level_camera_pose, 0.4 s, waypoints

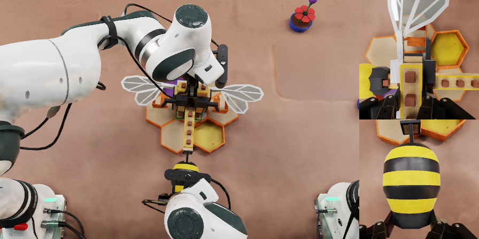R -4 929 95, -1 97 26, 99 4 -11, 57. L 32 846 428, 5 100 0, -7 0 -100, 32. Camera 1042, -1 93 36, 100 2 0
R499732274499597526599504489057 L508711357505600500493500400032

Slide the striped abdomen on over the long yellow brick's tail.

R497732274499596527600504491017 L506712358505600500490500400000
